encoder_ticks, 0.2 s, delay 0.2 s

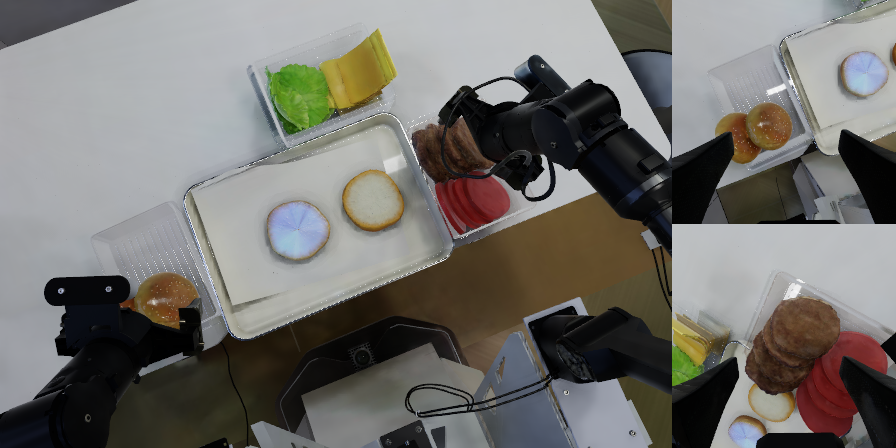R joints 8 83 -61 2 54 67, 315 -231 112, 30 6 -95, -82 -50 -29, 99. L joints -1 60 -54 -12 64 19, 236 239 167, 39 -13 -91, -31 -95 0, 99. Camera 162 27 756, 17 -6 -98, -34 -94 0
2139,2988,1353,2076,2665,2807,99,2035,2736,1439,1914,2775,2260,99

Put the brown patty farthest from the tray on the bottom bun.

2056,3002,1339,2131,2701,2798,100,2035,2736,1439,1914,2775,2260,100
